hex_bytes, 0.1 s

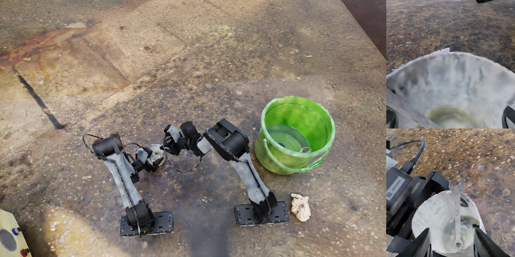R -164 1001 507, -89 43 13, 28 32 91, 36. L -218 1084 501, 64 30 71, 74 -1 -67, 88. Camera 1161, -2 86 52, 100 2 0

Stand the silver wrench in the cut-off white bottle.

8448117547FD80D7FD9EC8008008008008008002E2
